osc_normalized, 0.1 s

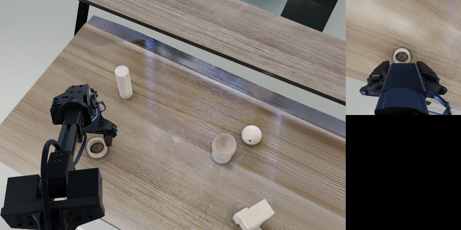R 238 170 64, -1 0 -100, 36 -93 0, 55. Camera -2 -134 810, 42 22 -88, 46 -89 0

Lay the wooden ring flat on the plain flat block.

[0.002, 0.003, -0.015, 0.000, 0.000, 0.000, -0.98]
